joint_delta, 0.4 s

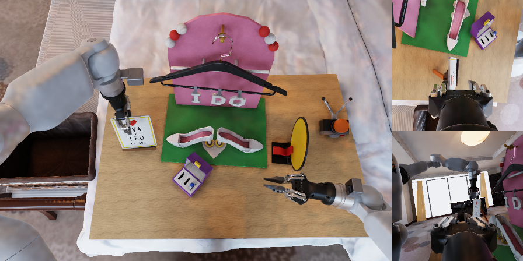R joints -14 25 -52 82 86 28 -75, 386 -135 265, 2 99 12, 99 0 -17, 19. L joints -64 -54 120 -73 -54 26 71, 516 316 259, -14 -5 -99, -96 -25 15, 54. Camera 167 26 1077, 40 8 -91, 14 -99 -2

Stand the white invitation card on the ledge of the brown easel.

R500500500500500500500501 L487475520534486481519512
